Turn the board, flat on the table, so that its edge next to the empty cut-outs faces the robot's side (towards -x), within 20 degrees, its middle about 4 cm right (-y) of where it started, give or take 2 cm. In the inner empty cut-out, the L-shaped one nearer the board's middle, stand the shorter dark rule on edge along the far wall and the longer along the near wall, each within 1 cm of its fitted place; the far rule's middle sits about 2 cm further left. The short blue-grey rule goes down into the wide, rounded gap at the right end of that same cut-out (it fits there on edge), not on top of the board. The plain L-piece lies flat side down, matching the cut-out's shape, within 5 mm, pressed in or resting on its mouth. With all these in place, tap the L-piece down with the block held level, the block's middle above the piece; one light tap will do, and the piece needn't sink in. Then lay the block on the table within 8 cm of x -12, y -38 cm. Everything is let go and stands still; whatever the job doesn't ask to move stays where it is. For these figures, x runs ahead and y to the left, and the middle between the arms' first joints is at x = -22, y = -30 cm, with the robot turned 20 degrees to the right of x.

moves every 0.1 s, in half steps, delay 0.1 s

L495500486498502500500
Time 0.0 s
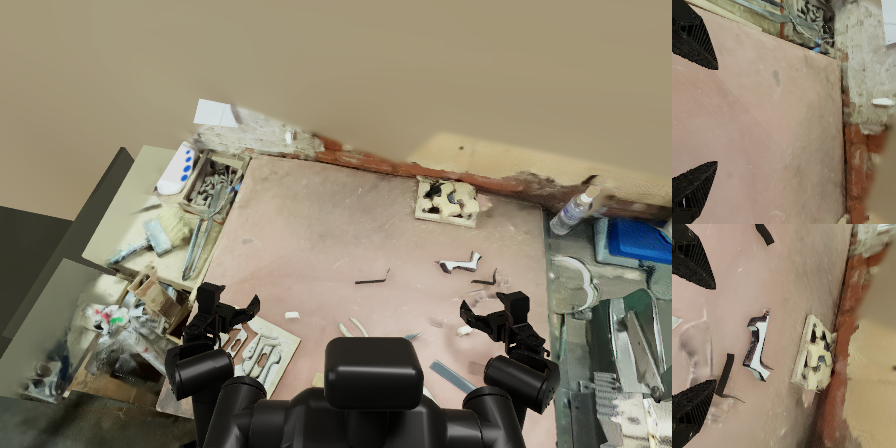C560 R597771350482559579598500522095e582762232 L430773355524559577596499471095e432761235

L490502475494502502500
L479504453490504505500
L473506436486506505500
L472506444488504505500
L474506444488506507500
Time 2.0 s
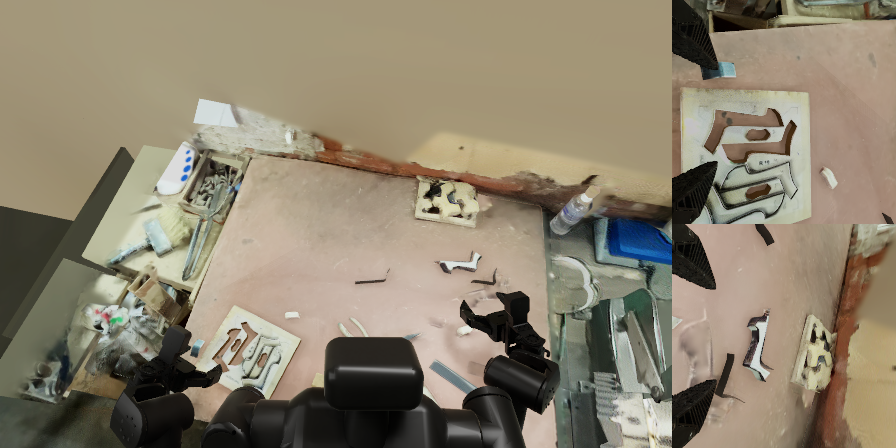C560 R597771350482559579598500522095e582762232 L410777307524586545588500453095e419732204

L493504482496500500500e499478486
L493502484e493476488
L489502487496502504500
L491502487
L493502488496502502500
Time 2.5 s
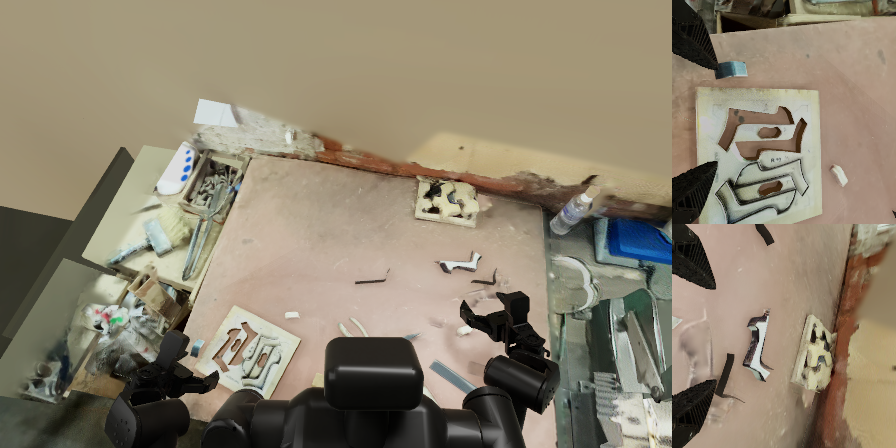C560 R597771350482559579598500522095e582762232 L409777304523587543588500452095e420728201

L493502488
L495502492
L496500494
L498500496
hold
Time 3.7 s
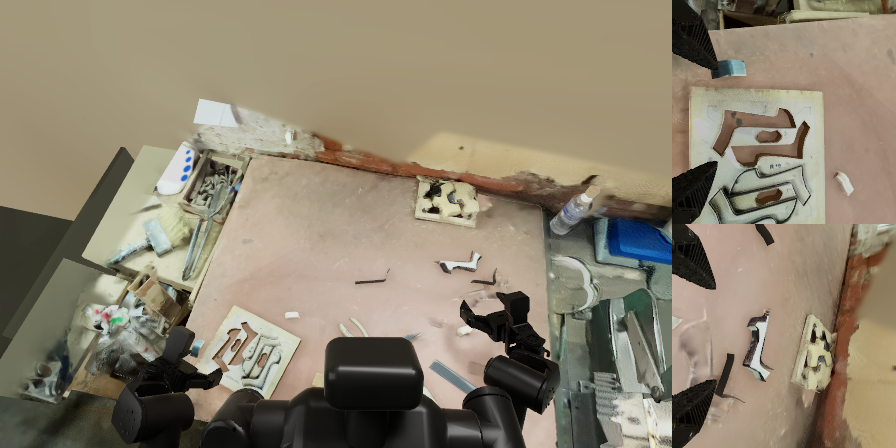C560 R597771350482559579598500522095e582762232 L410782307522589541588500453095e416729204

Re516494493 L525530540
Re517494491 L519536537
R506500498 L516538523
L507536510
L502528502
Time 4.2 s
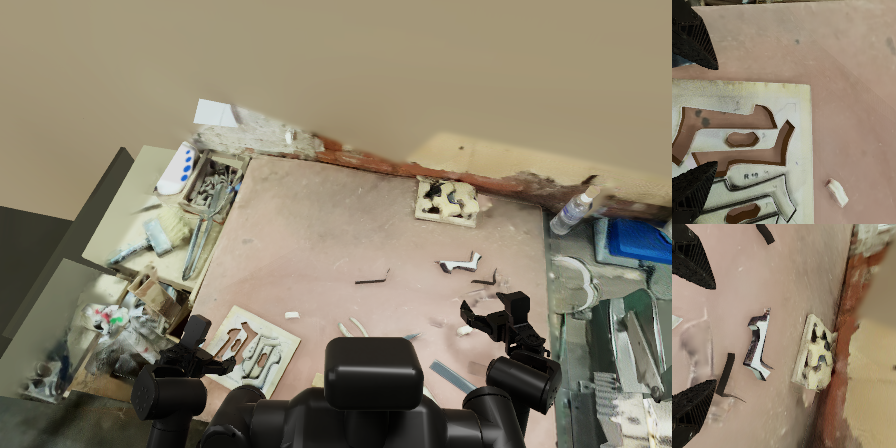C560 R597771350483559579598500522095e583761231 L415789315522588541588500452095e411734212

L500522500
L500512500500498500460
L500506500500498500460
L500500500500498500460
L500500502500500500460
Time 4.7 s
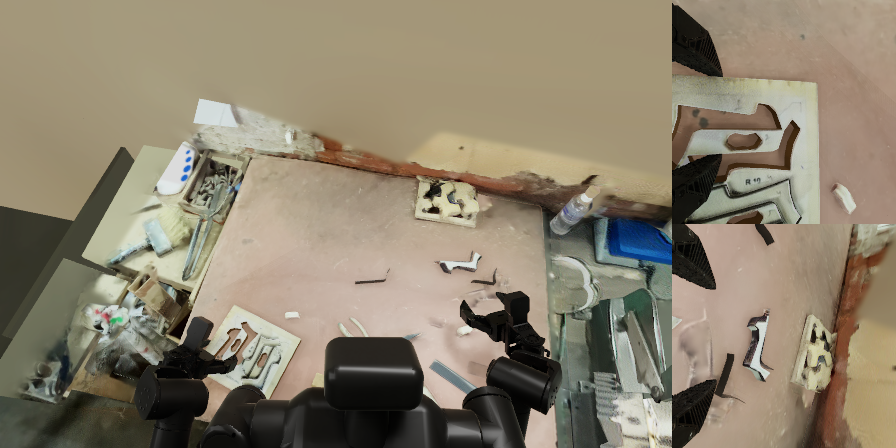C560 R597771350482559579598500522095e584761231 L415794315522588541588500453082e412735211

L500500502500500500460
L500500502500500500460
R502500502500498500500 L504496500500502500490
R504500502498496500500 L506494498500506500490
R506502504498496498500e534490502 L516492495500518500490
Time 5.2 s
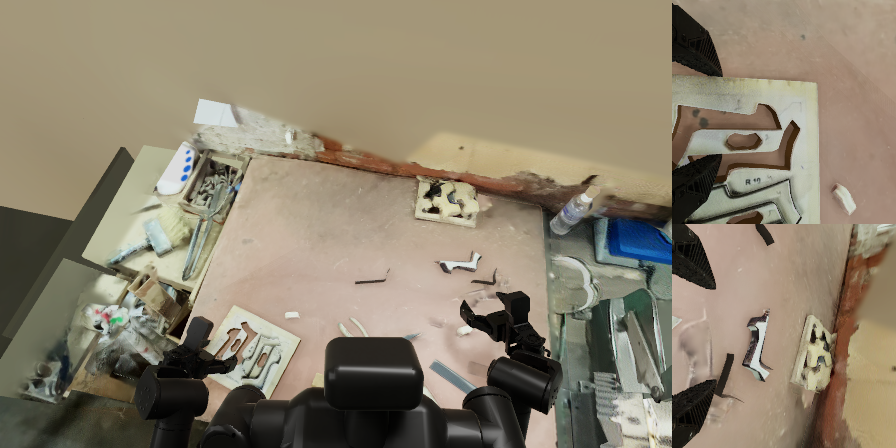C560 R597771350482559579597500523095e585760231 L415794315522588541588500453082e412734211

R506502506498496498500e536490503 L524492494502530500490
R512504503496494498500 L524496496500536500490
R510504505494492500500 L522500498498538500490
R515502509494490498500 L522500504500540500490
R517502513496488496500 L522500504500540500490
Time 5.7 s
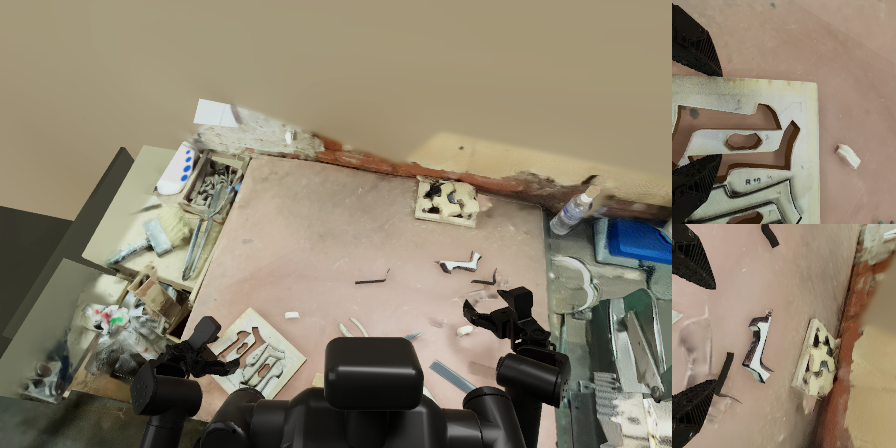C560 R598772351478561576596500528095e593758233 L421793315533588534572500430082e406729212

R519502513496488496500 L522500504498540500490
R517502511494488498500 L522500504498540500490
R517502513494488498500 L524500504500540500490
R517500513494486496500 L524500502500540500490
R517500511494486496500 L526500502498540500490
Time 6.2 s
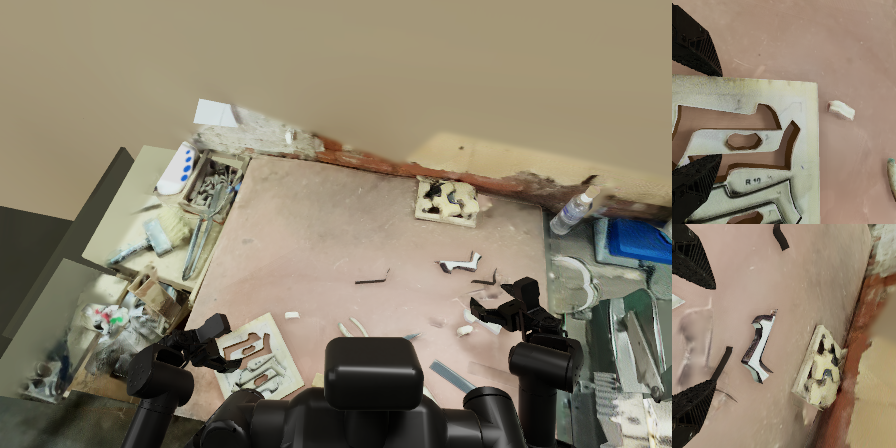C560 R602772353471565570592500539095e603755237 L427793317542588521543501410082e397724219

R517502513494486496500 L524500504498540500490
R515504511494486496460 L526498504500542500490
R513502511494486496460 L526500504500542500490
R513502511494486496460 L526500502500540500490
R513502511494486496460 L526498502500540500490
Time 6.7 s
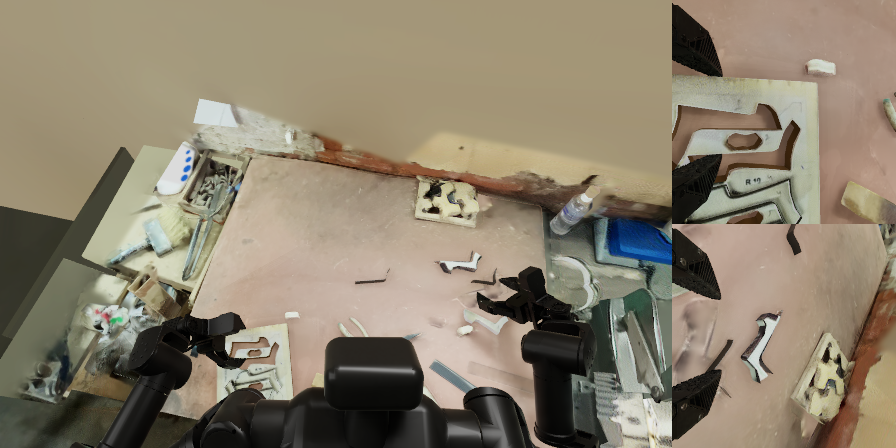C560 R605773355465570563587500549078e612750241 L432793317546589506512500401082e389720230

R515502509494486496475 L526498500498540500490
R513502509494486496485 L526498500498540500490
R513502509494486494488 L526498500500540500490
R513502509494486494493 L526498498500542498490
R513502509494486496495 L524498496500542500490
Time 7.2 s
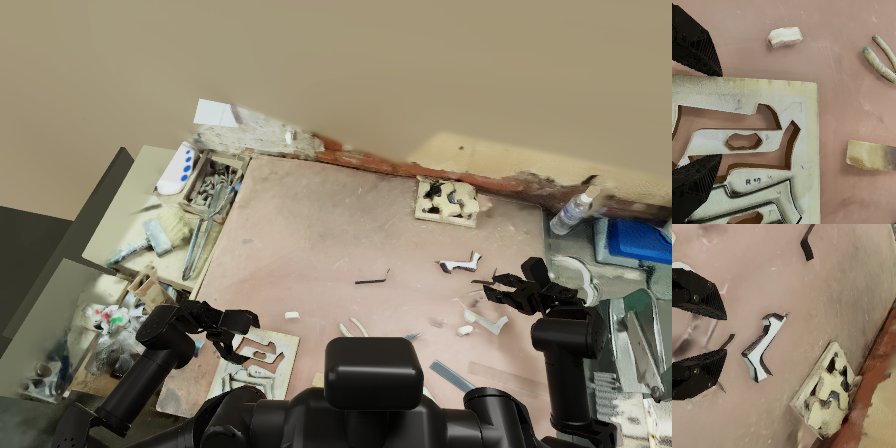C560 R608773357460574554580499560034e620743246 L440793317545588488473500404082e382714247

R513502507494486496500 L522498498500540500490
R513502507496486494500 L524496496500540500490
R513502507496486494500 L522498494500540502490
R511502507494486496500 L521498490500540502490
R511502507494486496500 L519498489498540502490
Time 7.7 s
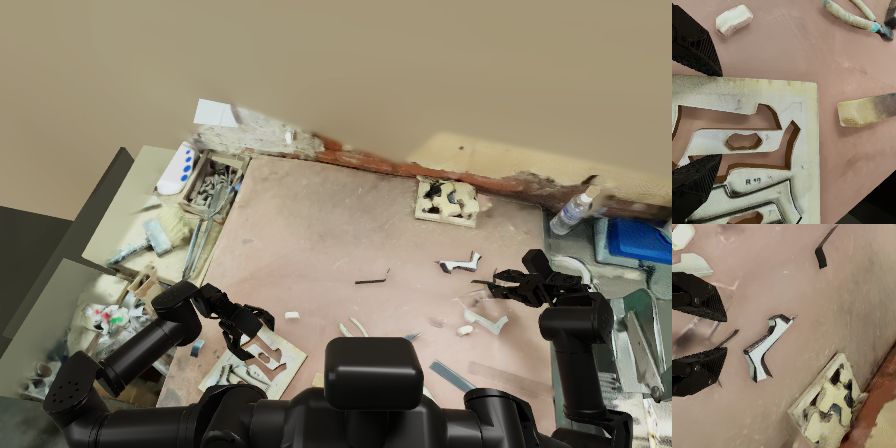C560 R610773359457578545572499570031e626737251 L446793316538588473441501419082e379701267

R511500507496486494500 L517500487498542502490e528408614
R511502507496486494500 L515502485498542502490
R511502507496486494500 L515502481496540502490
R513500507494488494500 L517500483498540500490
R508500505496492496500 L511500489498526500490
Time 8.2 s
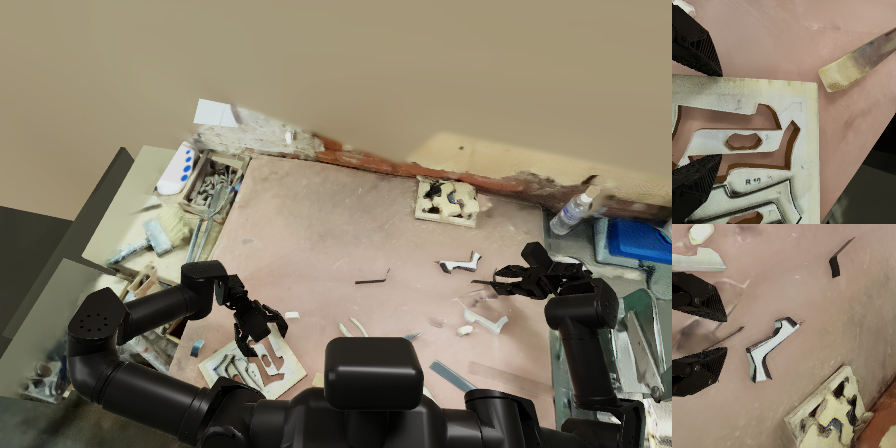C560 R612774360456582536562499578031e630731255 L451793313526589462417500445082e386684291

R506498506498492498500 L511500489498522500490
R504502502498492498500 L511500489500524500490
R508502503498492496500 L511498489500524500490
R506500502 L508498493498514500490
R506500504498496498500 L508500493498514500490
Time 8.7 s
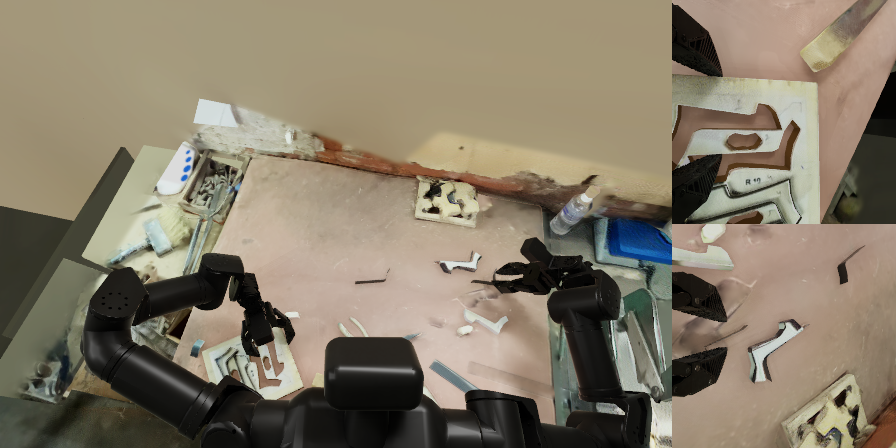C560 R614774361455584531557499582031e632728259 L453793311517589457407500463082e391682300

R504500502498494498500 L507500491500518498490
R506500504498494496500 L509498491500520498490
R508500503498494496500 L509498491500520500490
R506500502 L508498493500514500490
R504500502 L506498496
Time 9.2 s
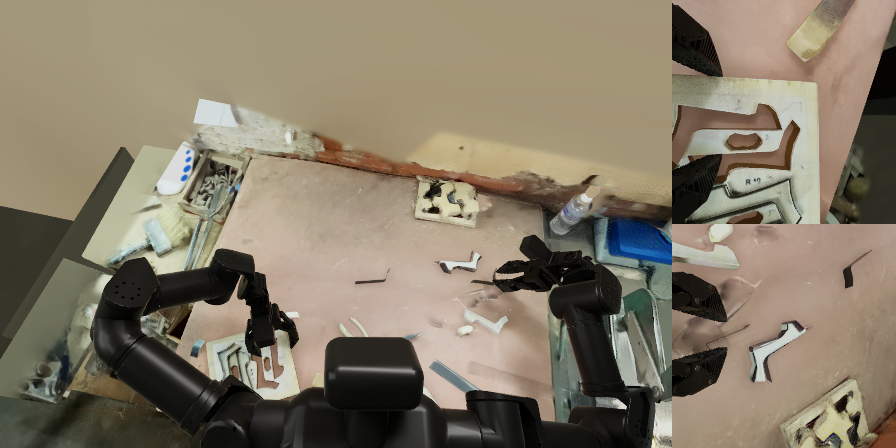C560 R614774362456585528553500585031e633726261 L454793310511589455403500476082e395681305

L504498496
hold
hold
hold
R504502502498494498500 L505500492500516500490
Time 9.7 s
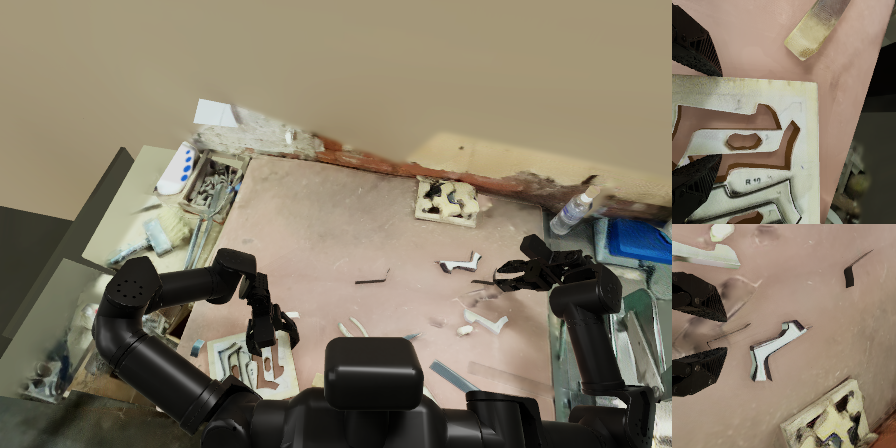C560 R615774362456585528552500585031e633725261 L454793309510589455403500478082e396680307

R506502504498488494500 L509500483500532500490
R510500505498486494500 L511500481500540500490
R509498507498486494500 L511500481498542500490
R511498507498488494500 L509500481498540500490
R509498507498488494500 L507500483500540500490
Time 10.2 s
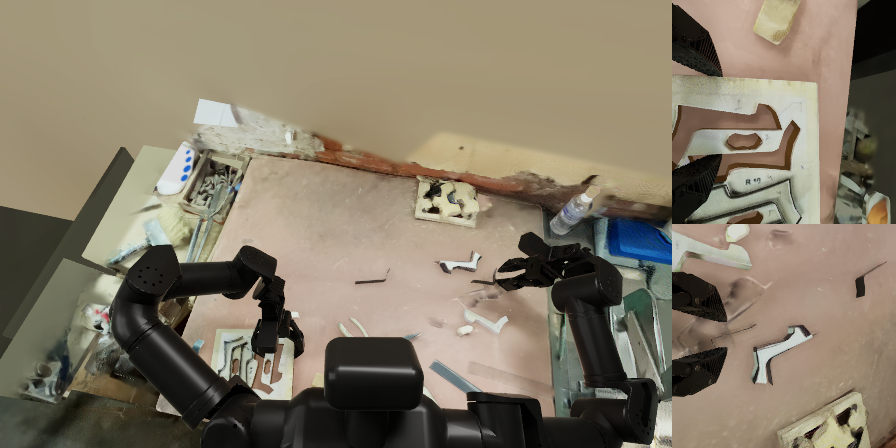C560 R616775362457588521544500590031e633723265 L456793306498588453400500503082e403680313

R509498507497488492500e505476520 L505500482500540500490
R507498508497486492500e505476520 L505498480500540500490
R511496507497486492500 L501500482500540500490
R509498507498488494500 L497500482500540500490
R507498510500488496500 L495500484498540500490
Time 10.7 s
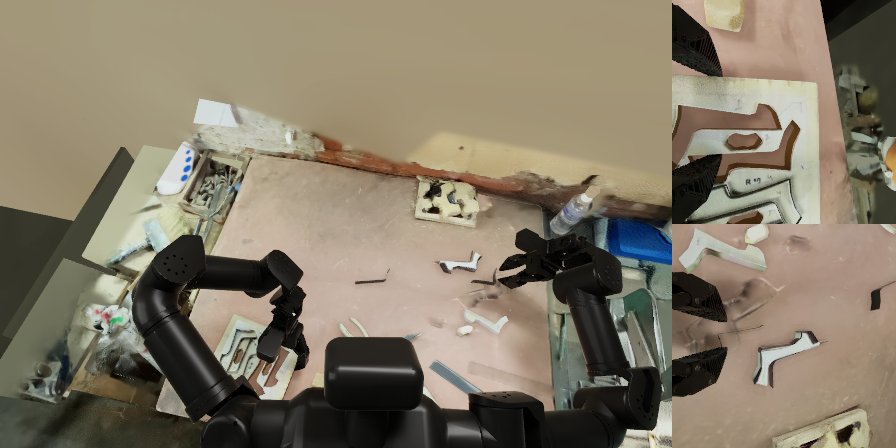C560 R618775363461591513532500595031e634719270 L457793301481589458409500541082e413679321

R503500508500488496500 L495500484498540500490
R502500506500488494500e503482516 L495500486500540500490
R502500506500488494500e503480516 L493498484500540500490
R508496505500490494500 L489498487500540500490
R506496506500492496500 L489500491500538500490
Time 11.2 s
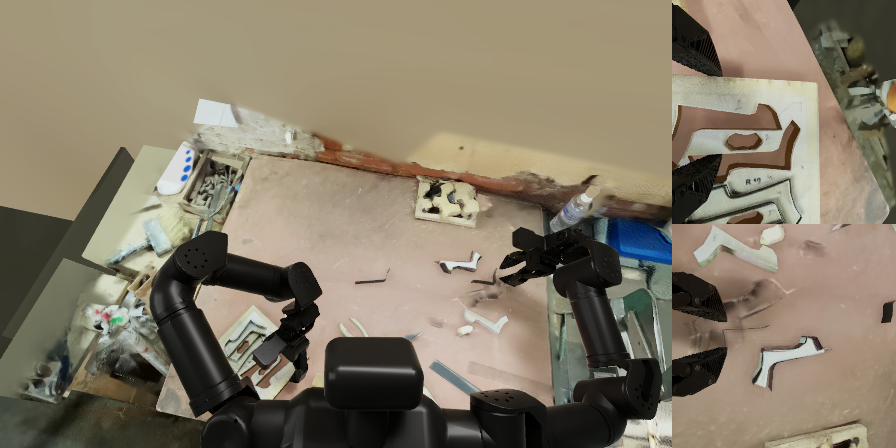C560 R620775364464593508521500598031e634717274 L455793298468589467429500570082e421680326

R500500506 L494500494500524500490
R498502504500496500500 L494502498500524500490
Re504482506 L490504503500532502490
R498500502498498500500e506480506 L494502500500524502490
R506498502498496496500 L496504502500516500490
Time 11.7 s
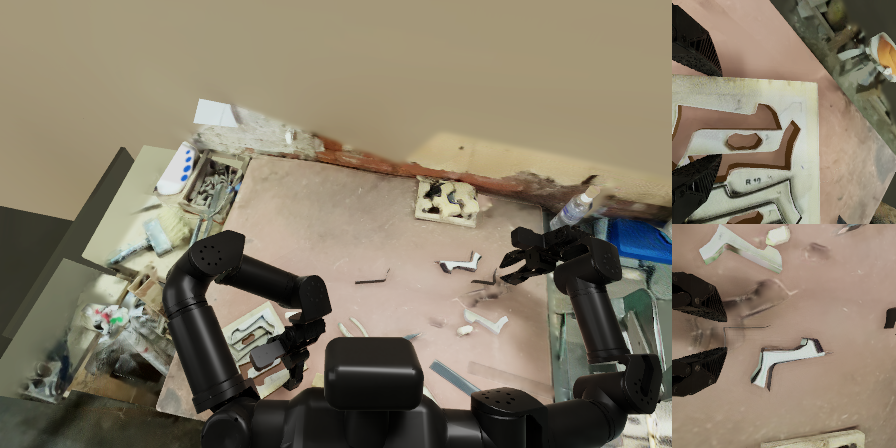C560 R620775365465593506517500599031e634715275 L453793297460588476449500586082e427681328

R502496504 L495506508500514500490
L498504506500510500490
L502502504
hold
hold
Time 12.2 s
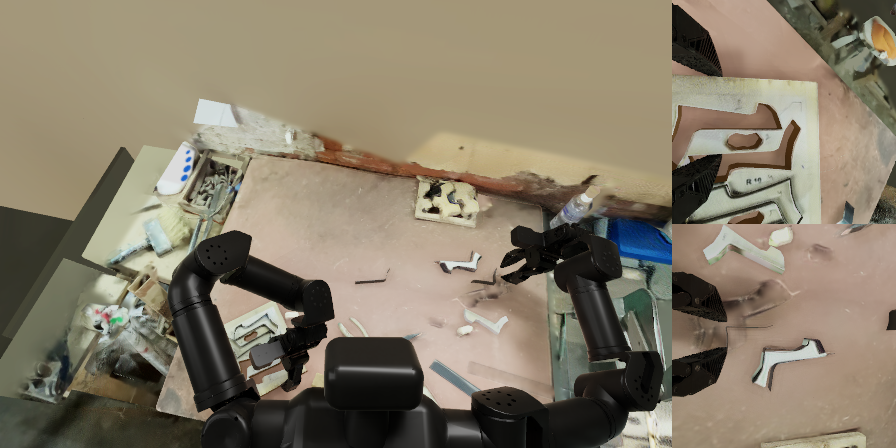C560 R620775365466594505516500599031e634714276 L452794298458588479456500590082e429682329

hold
hold
hold
R490510497 L500500502500500500514
R478520496 L500500502500500500508
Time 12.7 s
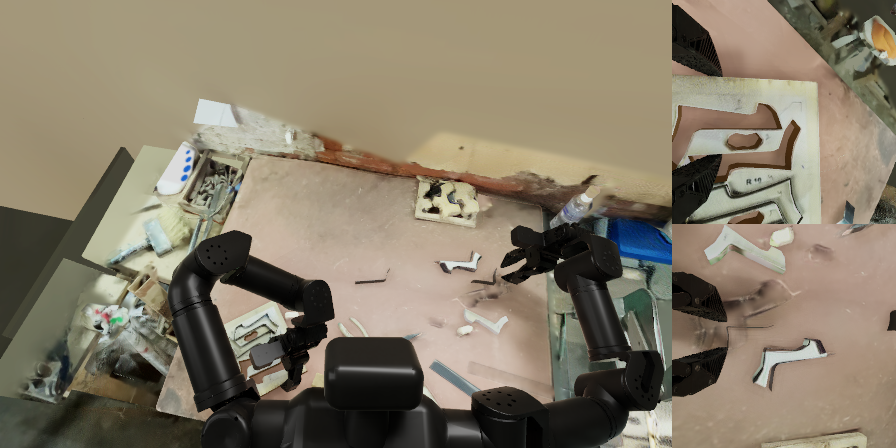C560 R620775366466594505516500599031e634714276 L452794298458588479456500590082e429682329

R461538489 L500492502500500500507
R451548487 L498484500
R461548487 L500460500
R473542490 L500438500
R486530495 L498438504
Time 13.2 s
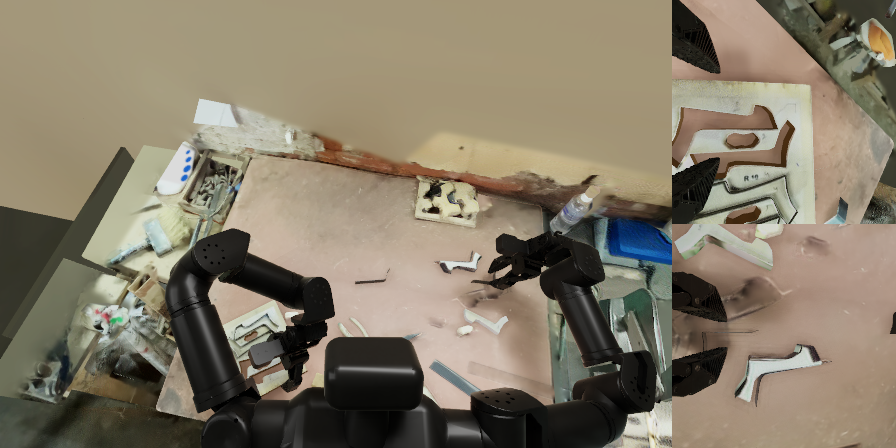C560 R613784364466594506516500599031e634717275 L452788298458588479456501590090e429679329

R490522497 L498448504
R494512498500498500470 L498472502
R496506498500500500470 L498490504
R498504498500500498477
R498502498500500498495
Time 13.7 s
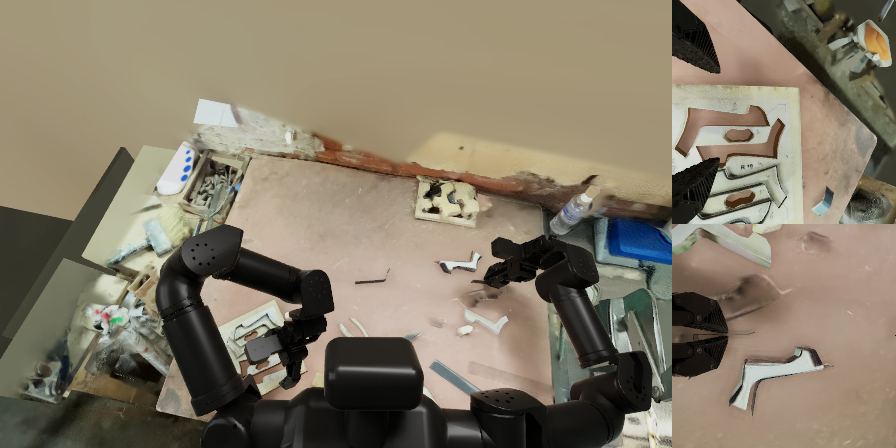C560 R612787364466594505516500599003e633718275 L452780298458588479457500590090e428671326

hold
hold
hold
R500490498
R500476498
R500462500
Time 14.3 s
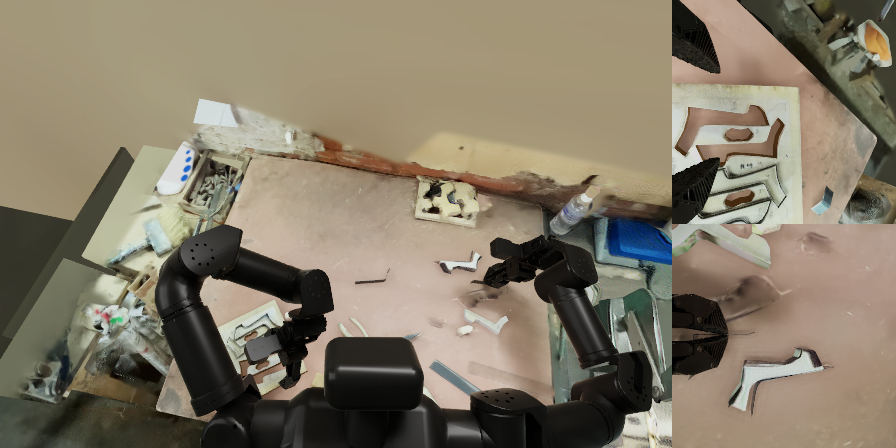C560 R612787363467594505516500599002e633718274 L452780298458588479456500590090e427671326

R500458504
R500462506
R498468504
R498472504e506478502
R500482504e506480502
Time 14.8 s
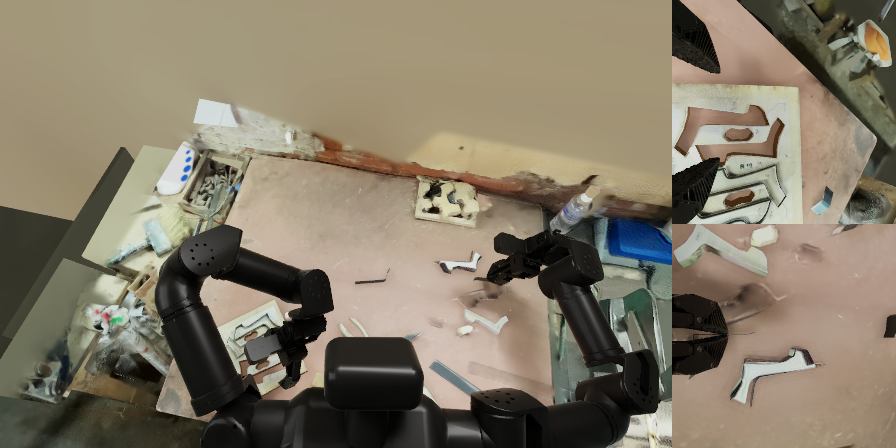C560 R611779363467594505516501599002e634715274 L452780298458588479456500590090e427671326

R504484504
R500486502
R498484502
R498484502
R498484502
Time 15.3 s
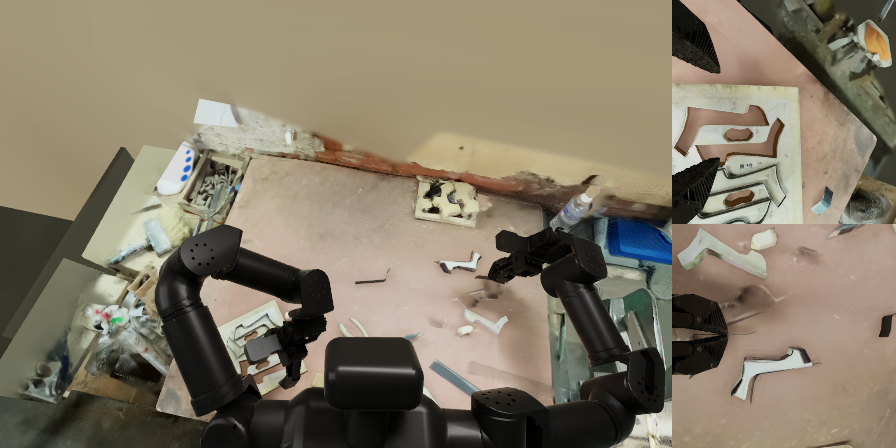C560 R612776363467594505516500599002e635713274 L452780298458588479456500590090e427671326

R500484502
R500488504
R500492504
R498496502
R498496502
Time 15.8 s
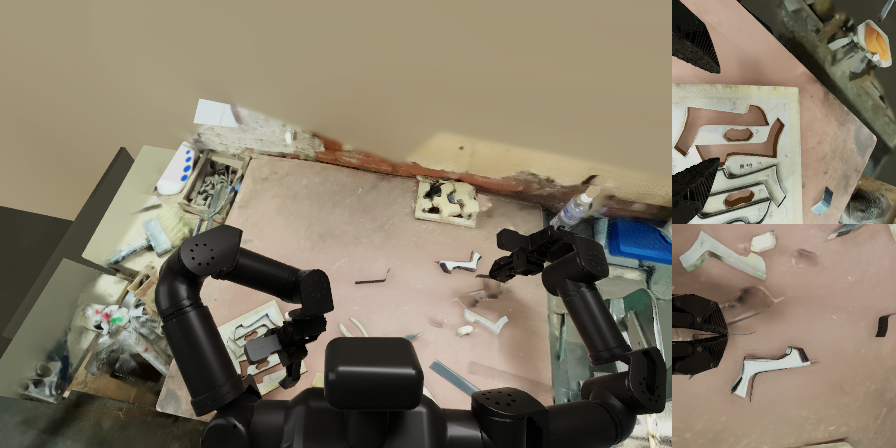C560 R612774363467594505516500599002e635712274 L452780298458588479456500590090e427671326

R498496502
R498496502
R500496502
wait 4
R484500495
R465500490
R447502482
R434504479
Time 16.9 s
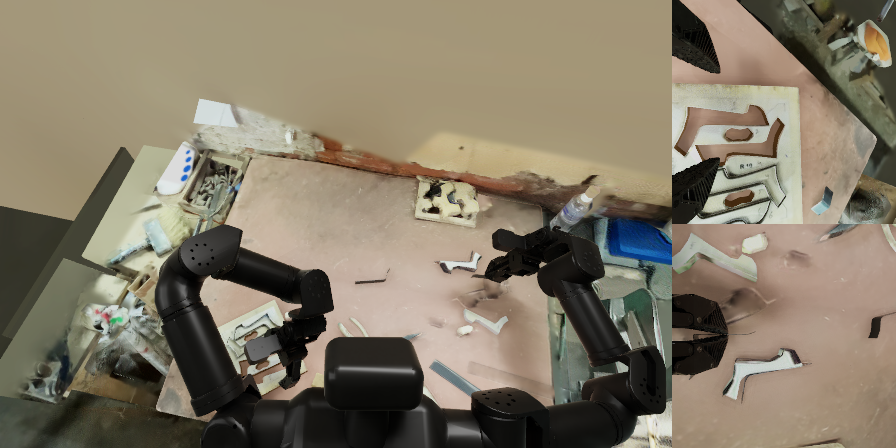C560 R607774363467594506516500599002e636712274 L452780298458588479456500590090e427671326

R432504477
R430504477
R428504475
R424506475
R447506482
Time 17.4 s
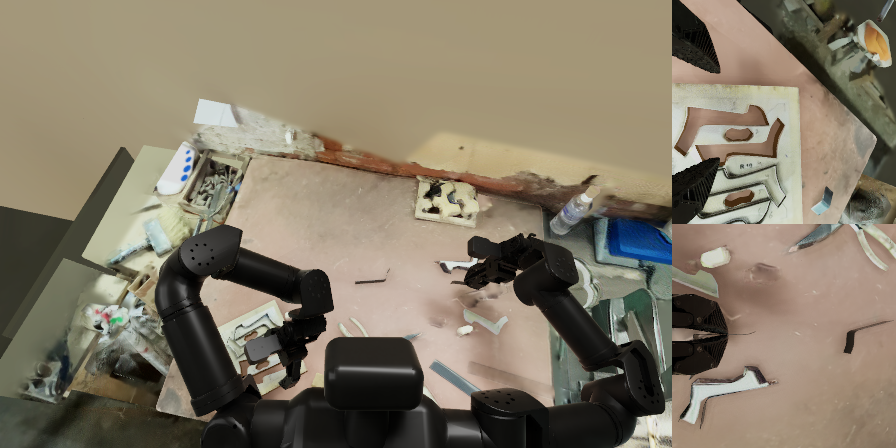C560 R590774357467594506517500599002e635713273 L452780298458588479456500590090e427671326

R445504484
R439504482
R422502477
R445502486
R445502486
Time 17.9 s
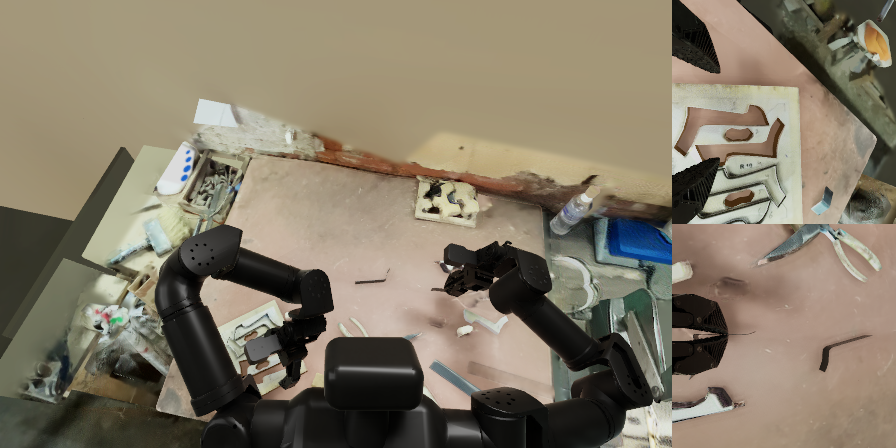C560 R577775353467594505517500599002e633717276 L452780298458588479456500590090e427671326

R439502484
R422502479
R445500486
R451514485
R449530486
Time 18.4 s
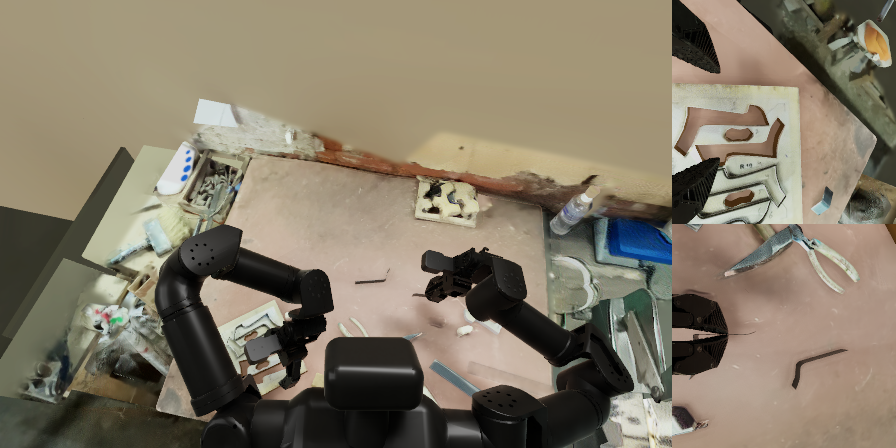C560 R562775349467594505516500599002e629722281 L452780298458588479456500590090e427671326

R457546485
R477552492
R496548496
R500540496
R502522498
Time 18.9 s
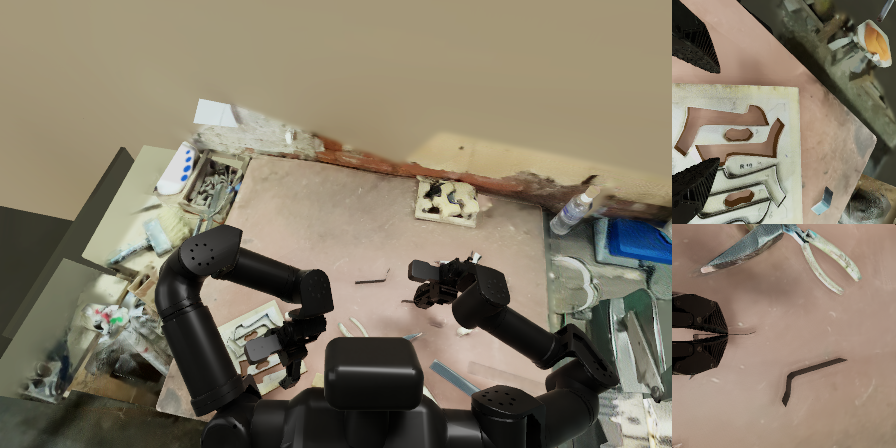C560 R556785347467594506515499599002e626727282 L452780298458588479456500590090e427671326

R502514498
R502508500500500500518
R502506500500500500518
R502504502500500500515
R502502502500500500506
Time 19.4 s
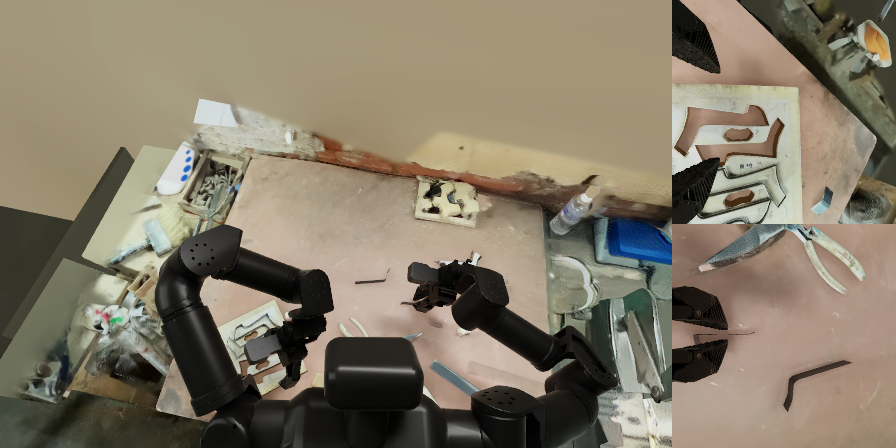C560 R556787347466594505515500599015e626728281 L452780298458588479456500590090e427671326

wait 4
R500492500
R500484500
R500458500
R498436500
R498434504
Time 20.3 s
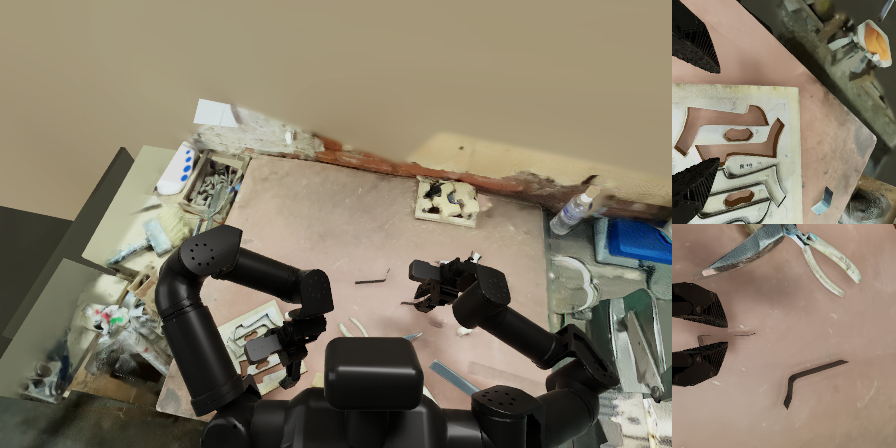C560 R556782346466594504515501599018e626727282 L452780298458588479456500590090e427671326

R498442506
R500466504
R500486502
R498498498
R498498498
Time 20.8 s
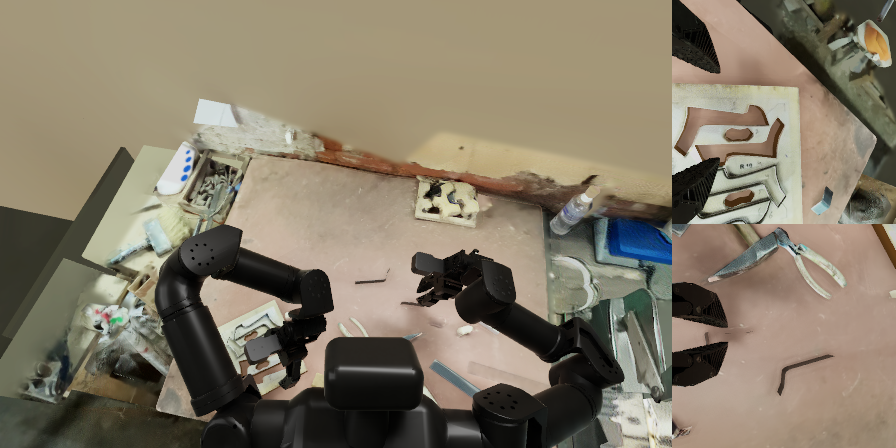C560 R556774347466594505515500599018e627723285 L452780298458588479456500590090e428671326

R498498498
R498498498
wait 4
R508500503 L515500507500494500500
R517500509 L529498514500488500500
R525500514500504500500 L548498529500480500500
R527502514 L561498536500474502500
R523502512 L557500538500478502500
R529504516 L559500536500478500500
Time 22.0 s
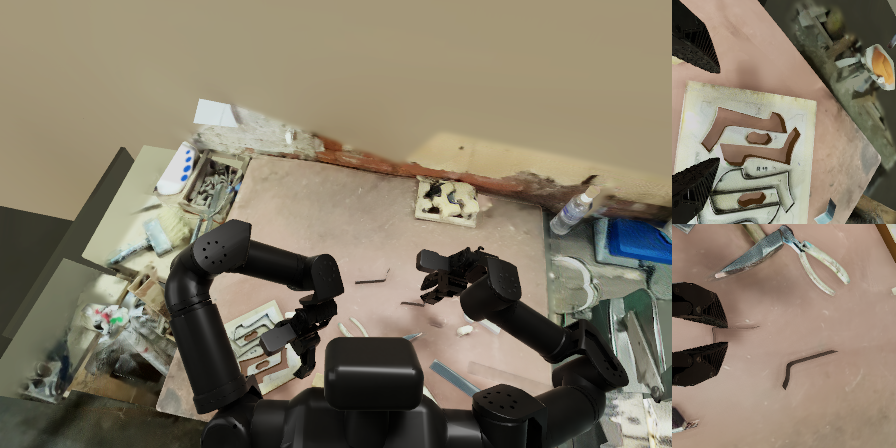C560 R560773349466594506516500599018e628722284 L462779303461588472443500582090e434670328

R536504522498504500500 L563498536500474500500
R542502523 L565498540500474502500
R542502523 L563500540500472502500
R546502523500504500500 L563502538500472502500e527524510
R544504521500506500500 L557502536500474502500e517530511
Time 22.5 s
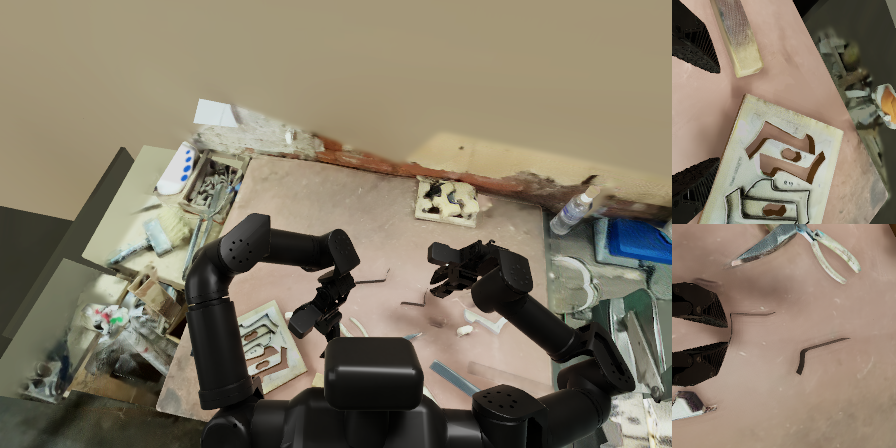C560 R567773354466594506517500599018e630720282 L477778312467587463426500567090e444671330

R548502523500506500500 L563502534498472500500
R550502527500506500500 L565500538498470500500
R546502523 L550502533500476502500
R548504523500506498500 L548502533500472502500e501532508
R556504526500506500500 L559500534500466502500e493540509
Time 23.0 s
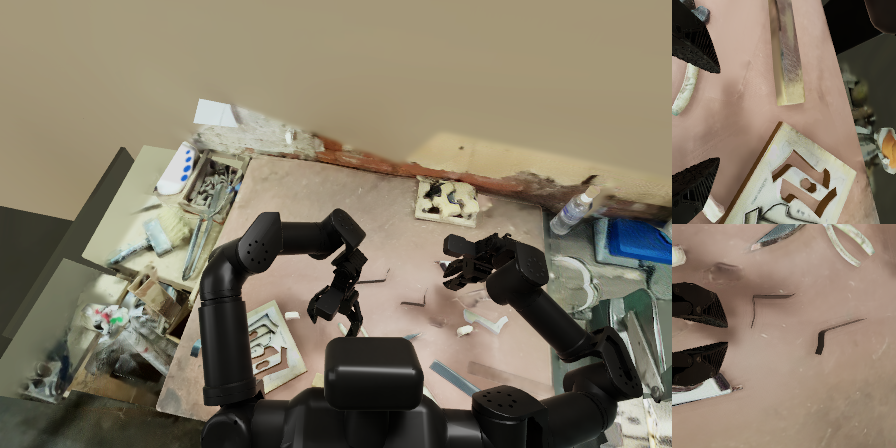C560 R578774359466594507520500598018e631718280 L492777320476586455412500547090e449675332

R543500519 L542502521498474498500
R547500519500506500513 L541502519498476498464
R554504524498506500513 L550500529498466500464
R570504527498508498511 L554500532498460502460e492528503
R570500527500508498505 L550500531498460502460e484530503
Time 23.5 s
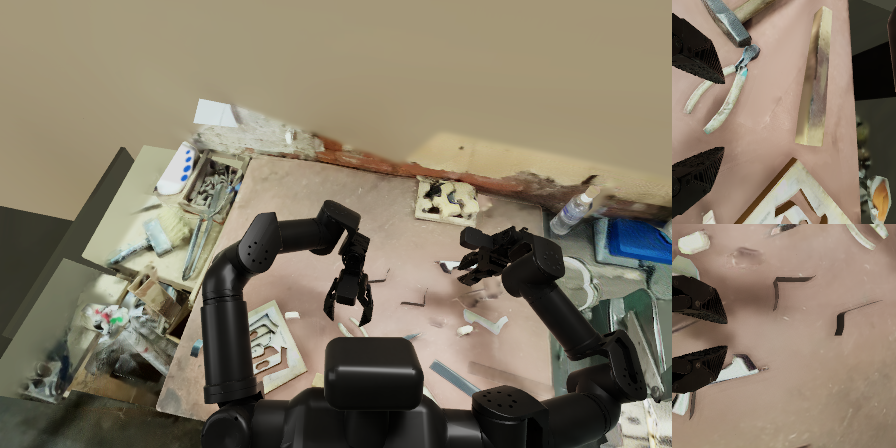C560 R590774365466594508524501597029e632717279 L504776327490585449402500520064e449681333

R570502521502510500510 L552498522496460498473
R572502519502510500509 L546498525496460498484
R573504511500512500507 L542500525498460498493
R571504505498512500500 L538500523498460500500
R568504493500512500500 L533498520498460500500e472506498
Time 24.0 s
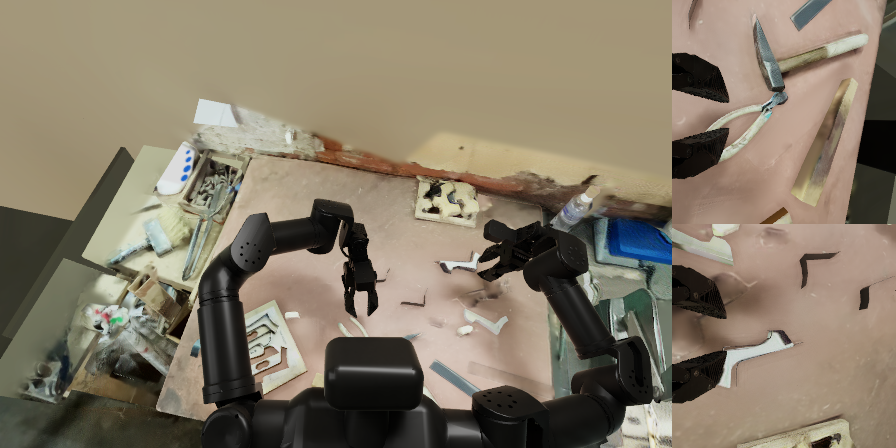C560 R606775369467594510531500595039e634714278 L516776333509584446401500484030e446684333

R561504484500514500500 L531498520498460500500e468508496
R558506472500514498500 L535498514496460496500
R556506464500514498500 L533498512498462498500
R539506449498514498500 L527498514498462498500
R524506438498512498500 L525496514498462498500
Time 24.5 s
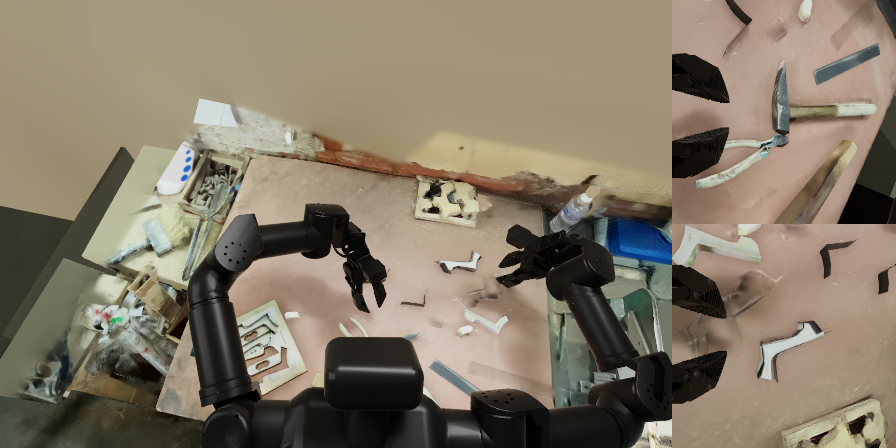C560 R618775364468594515541500591039e637707270 L524776338529582451414500450030e440683332

R515508431498510498500 L521498515498460500500
R515510427498510496500 L521498513498460500500
R509510423496508494500 L521498511498462498500e471498492
R505508421494508494500 L519498511500462498500e471502492
R501506424496506494500 L523496508498462496500
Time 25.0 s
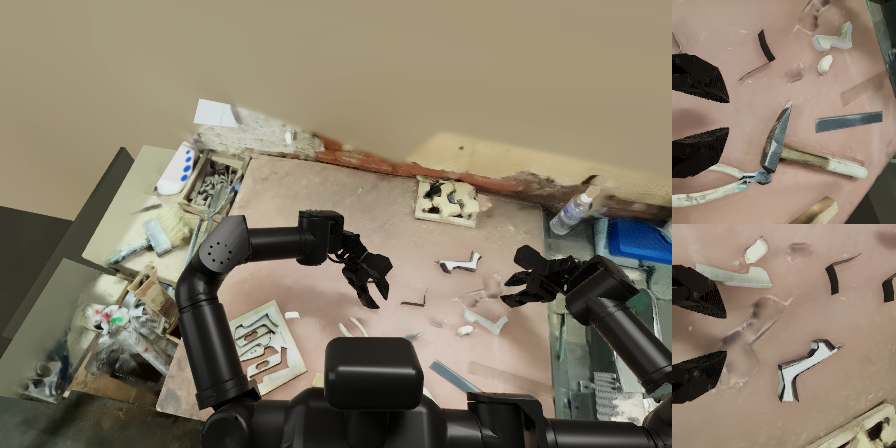C560 R618776349468593518550500587039e641684259 L530775342545581464438500422030e434680331

R495502432498506496500 L519498507498464496500
R497498460 L510498505500478498500
R496498468 L508498503500480500500
R490498469502504500500 L513498507500476498500
R491500465 L510498505500478498500
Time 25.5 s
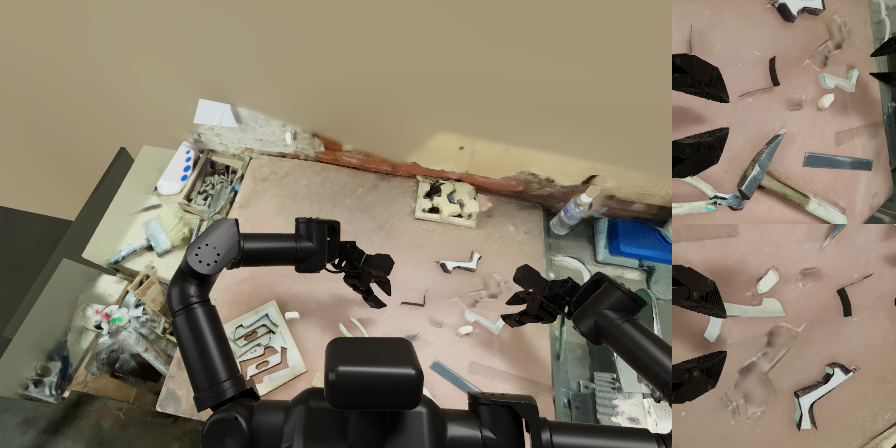C560 R616777336471594518553500585039e638668254 L534775344555580476460500408030e430680329

R496498478 L506498502500486500500
R497498484 L506498502500486500500
R495498486500502500500 L508498505500482498500
R495500484 L508500505500482498500
R495500488 L506500504500486500500
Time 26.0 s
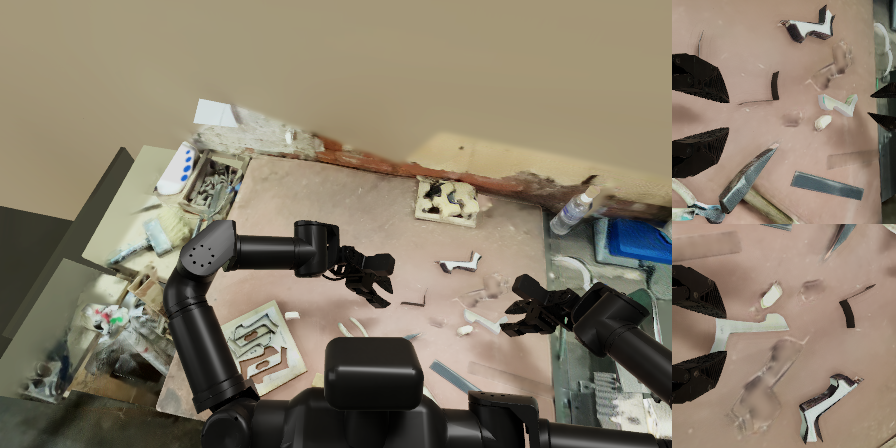C560 R615777330471594518555501584039e636663251 L536775346559579485476500403030e428680329

R497498490 L504500500500490500500
R497498492 L504500500500492500500
R497498492500502498500 L504500500500494500500
R495500490 L504500502500494500500
R497498492
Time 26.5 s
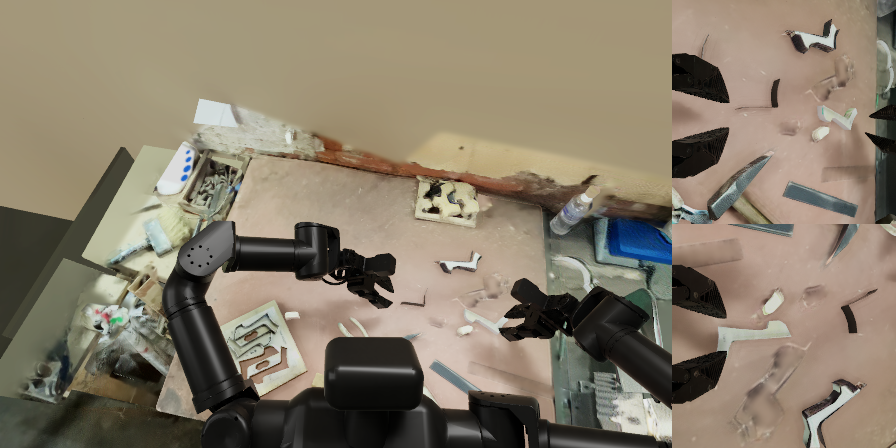C560 R614777328472594518555501583039e635661250 L537775346560579490484500401030e428680329

R500498498
hold
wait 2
L512508499
L524514500
L546524501
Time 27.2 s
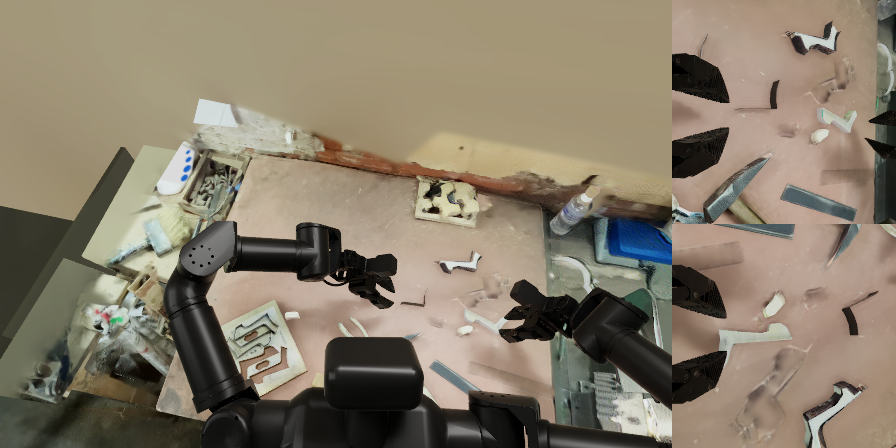C560 R613777327472594518556501583039e635660250 L538776346560579491485500401030e429681329

L561532506
L544524501
L538524501
L542528505
L536532499
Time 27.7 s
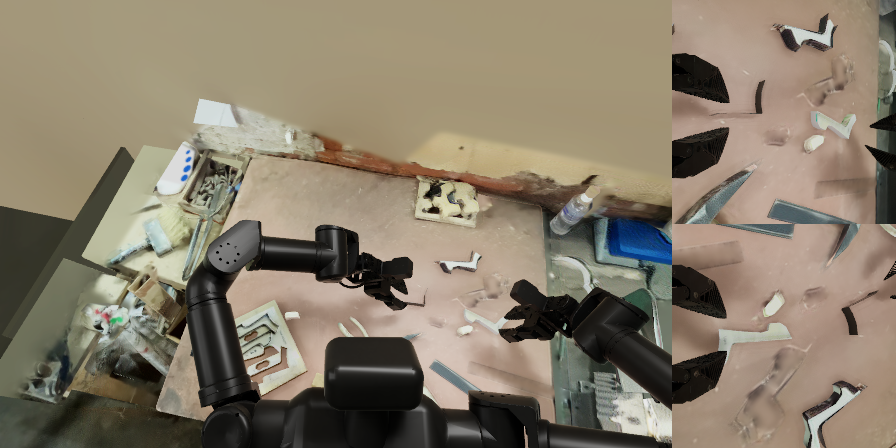C560 R613777327472594518556500583039e635660250 L549782347560579491485500401030e439686332

L522530500
L510524503e506530502
L506518502e500528500
L504508500500500498470
L502502502500500498470
